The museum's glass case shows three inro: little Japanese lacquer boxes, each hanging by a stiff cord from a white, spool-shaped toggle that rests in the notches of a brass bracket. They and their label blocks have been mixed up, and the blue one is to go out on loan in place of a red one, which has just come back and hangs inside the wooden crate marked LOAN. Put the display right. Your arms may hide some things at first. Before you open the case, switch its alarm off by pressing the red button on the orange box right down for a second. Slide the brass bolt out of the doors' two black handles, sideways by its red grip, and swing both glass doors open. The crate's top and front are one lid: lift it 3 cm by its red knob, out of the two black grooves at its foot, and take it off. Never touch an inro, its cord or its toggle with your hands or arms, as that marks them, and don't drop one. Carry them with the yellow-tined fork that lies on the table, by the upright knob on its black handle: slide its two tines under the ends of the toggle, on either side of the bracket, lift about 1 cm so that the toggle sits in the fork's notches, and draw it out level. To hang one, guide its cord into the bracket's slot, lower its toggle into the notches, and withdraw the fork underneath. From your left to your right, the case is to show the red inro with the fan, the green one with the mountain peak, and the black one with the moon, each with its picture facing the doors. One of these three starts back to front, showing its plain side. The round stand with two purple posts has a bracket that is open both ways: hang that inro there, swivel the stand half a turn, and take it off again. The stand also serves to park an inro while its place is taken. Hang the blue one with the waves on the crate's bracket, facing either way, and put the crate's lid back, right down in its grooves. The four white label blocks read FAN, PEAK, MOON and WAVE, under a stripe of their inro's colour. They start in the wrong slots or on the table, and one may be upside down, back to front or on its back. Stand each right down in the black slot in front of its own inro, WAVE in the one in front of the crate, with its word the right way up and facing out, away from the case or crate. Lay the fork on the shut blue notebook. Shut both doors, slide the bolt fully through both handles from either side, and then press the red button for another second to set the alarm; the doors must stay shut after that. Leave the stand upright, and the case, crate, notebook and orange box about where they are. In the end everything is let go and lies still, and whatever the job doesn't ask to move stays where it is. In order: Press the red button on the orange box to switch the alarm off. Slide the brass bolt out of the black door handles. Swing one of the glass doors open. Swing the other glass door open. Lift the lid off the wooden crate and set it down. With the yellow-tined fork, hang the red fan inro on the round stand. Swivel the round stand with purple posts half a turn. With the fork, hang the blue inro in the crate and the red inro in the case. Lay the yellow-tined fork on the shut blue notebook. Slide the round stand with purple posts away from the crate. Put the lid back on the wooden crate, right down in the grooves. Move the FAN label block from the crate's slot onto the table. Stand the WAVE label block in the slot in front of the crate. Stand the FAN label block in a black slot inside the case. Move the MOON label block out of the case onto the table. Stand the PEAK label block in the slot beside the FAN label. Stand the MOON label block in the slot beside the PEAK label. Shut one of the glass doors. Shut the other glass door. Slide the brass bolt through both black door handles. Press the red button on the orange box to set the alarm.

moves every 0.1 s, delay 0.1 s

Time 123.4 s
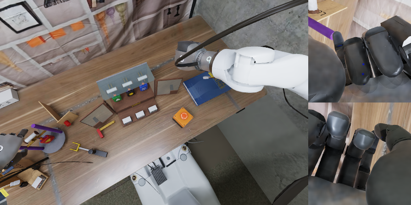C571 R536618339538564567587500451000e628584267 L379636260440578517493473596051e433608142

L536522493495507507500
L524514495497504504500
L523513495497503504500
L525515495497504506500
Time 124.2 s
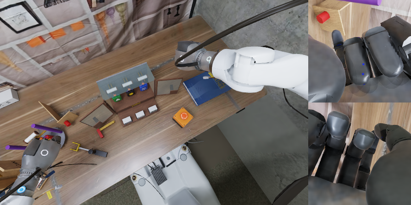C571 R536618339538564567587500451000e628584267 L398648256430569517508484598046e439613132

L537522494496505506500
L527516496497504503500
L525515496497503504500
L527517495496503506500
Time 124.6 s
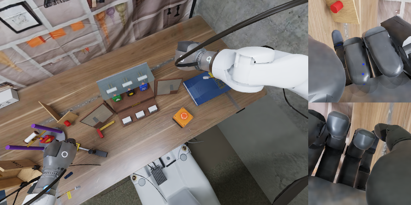C571 R536618339538564567587500451000e628584267 L408653254425564518514489598046e442615129

L538523494495505506500
L527517496497503503500
L526516496498502503500
L528518495497502506500
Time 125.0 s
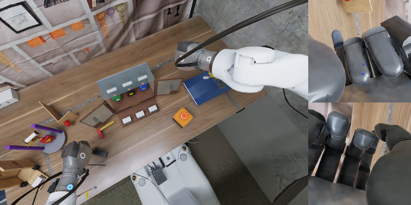C571 R536618339538564567587500451000e628584267 L417659252421558517518495598046e445617127

L537522495496504506500e506505496
L529517496497503503500e503503498
L522514497497502503500
L518512497497501503500
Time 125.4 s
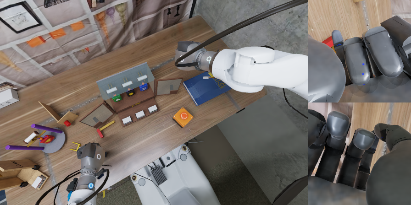C571 R536618339538564567587500451000e628584267 L427666250417552517521501598046e447619126

L521512498498502502500
L517508498499501502500
L513507498499501502500
L512507498
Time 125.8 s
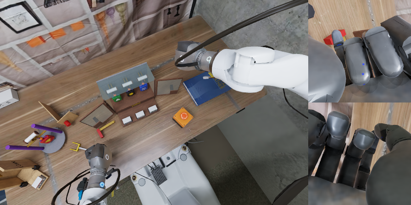C571 R536618339538564567587500451000e628584267 L433669250414549517522504597046e448621126

L510507498499500501500
L509506499498500501500
L510506499
L509504500499501501500
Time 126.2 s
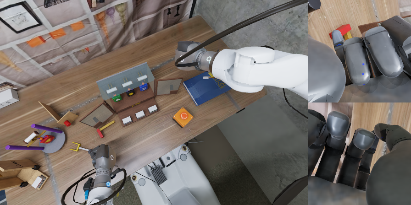C571 R536618339538564567587500451000e628584267 L436671249414548516522507597046e450622127

L506503499
L504502500
hold
hold
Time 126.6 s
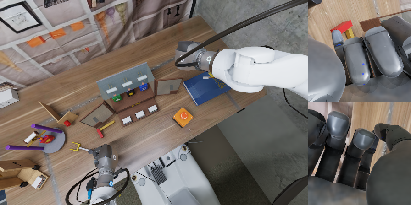C571 R536618339538564567587500451000e628584267 L437672249413547517523508597046e450623127

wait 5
L489510502
L481517503
L482516501
L484513501
L485511503
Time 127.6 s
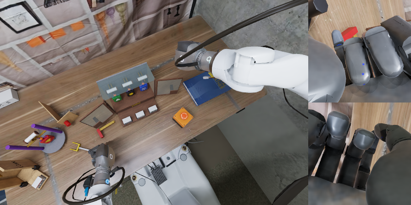C571 R536618339538564567587500451000e628584267 L432677250413547517523508597046e450623127

L485510502
L491506501
L493504501
L492504502
